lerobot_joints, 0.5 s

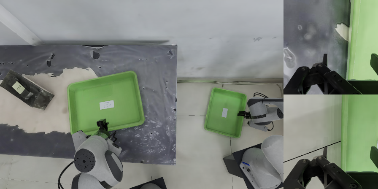R joints -74 97 19 -105 21 190 -61, 259 -505 -673, 20 29 -94, 54 77 35, 74. L joints 9 -47 4 -162 -6 133 111, 372 361 46, 34 -5 -94, 93 -13 34, 73. Camera 210 134 999, 28 2 -96, -32 -94 -12
{"right_j1.pos": -74.2, "right_j2.pos": 96.6, "right_j3.pos": 18.8, "right_j4.pos": -104.9, "right_j5.pos": 21.1, "right_j6.pos": 189.7, "right_j7.pos": -61.4, "right_grip.pos": 84, "left_j1.pos": 8.5, "left_j2.pos": -47.2, "left_j3.pos": 3.6, "left_j4.pos": -162.4, "left_j5.pos": -5.8, "left_j6.pos": 133.0, "left_j7.pos": 111.3, "left_grip.pos": 84}

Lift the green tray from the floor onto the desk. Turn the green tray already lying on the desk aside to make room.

{"right_j1.pos": -72.7, "right_j2.pos": 99.9, "right_j3.pos": 18.3, "right_j4.pos": -100.3, "right_j5.pos": 20.9, "right_j6.pos": 188.7, "right_j7.pos": -61.6, "right_grip.pos": 22, "left_j1.pos": 8.0, "left_j2.pos": -44.0, "left_j3.pos": 3.5, "left_j4.pos": -162.7, "left_j5.pos": -5.8, "left_j6.pos": 136.7, "left_j7.pos": 111.7, "left_grip.pos": 23}
